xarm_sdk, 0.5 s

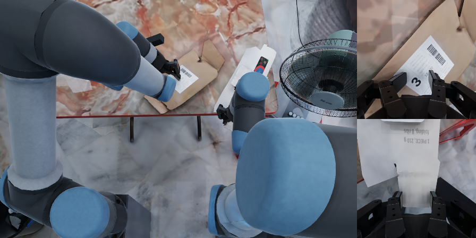R 303 -150 71, 3 -1 -100, -45 -89 0, 40. L 504 62 28, -1 -49 -87, 1 -87 49, 40. Camera -36 29 960, 37 0 -93, 2 -100 0
right.set_servo_cartesian([302.9, -149.9, 70.6, -179.9, -1.8, -26.9])
right.set_gripper_position(399)
left.set_servo_cartesian([504.0, 61.5, 27.7, 150.5, 0.7, 0.1])
left.set_gripper_position(401)

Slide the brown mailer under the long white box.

right.set_servo_cartesian([302.8, -150.0, 70.6, -179.9, -1.8, -27.0])
right.set_gripper_position(1)
left.set_servo_cartesian([457.2, -43.6, 30.6, 150.3, 0.4, 0.0])
left.set_gripper_position(403)
